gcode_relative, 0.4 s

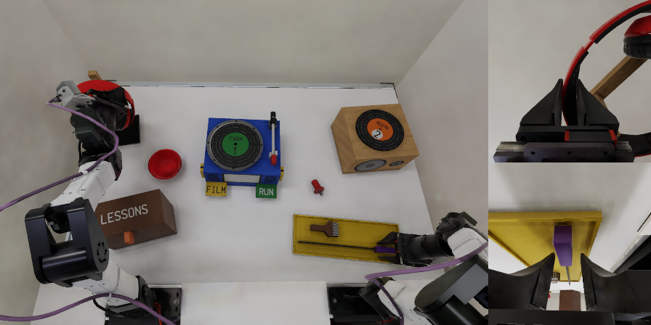R 133 -385 22, 1 18 -98, -99 10 1, 36. L 544 392 232, 98 17 -3, -15 74 -65, 15. Camera 35 49 887, 41 -2 -91, -1 -100 2

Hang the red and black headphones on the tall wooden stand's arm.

T1 G91 G1 X0.2 Y-0.3 Z0.0 A0.0 B0.0 C0.0 S36.4
T2 G91 G1 X0.5 Y0.3 Z-6.7 A0.0 B0.0 C0.0 S0.0
